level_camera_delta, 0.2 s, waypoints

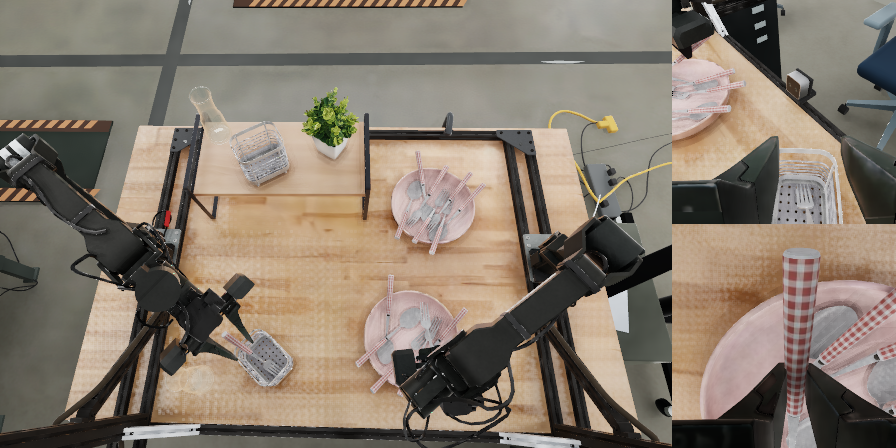R 185 829 37, 0 100 0, -99 0 -10, 9. L -178 694 59, 65 53 -54, -63 0 -77, 33. Camera 910, -2 92 38, 100 2 0

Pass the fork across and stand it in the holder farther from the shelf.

R472453532495528511491 L529464544495482493501
